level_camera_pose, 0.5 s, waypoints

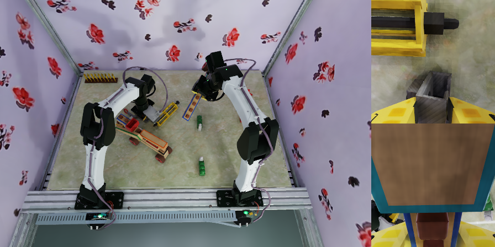R 74 702 542, -39 87 32, 82 48 -30, 31. L -188 871 526, 1 100 1, -60 1 -80, 26. Camera 912, 2 88 48, 100 -2 0
R519675386461587532582548470031 L453718382501600501440501420026

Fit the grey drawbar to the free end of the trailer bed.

R519675386461587532582548470000 L453718381500600500440500420000
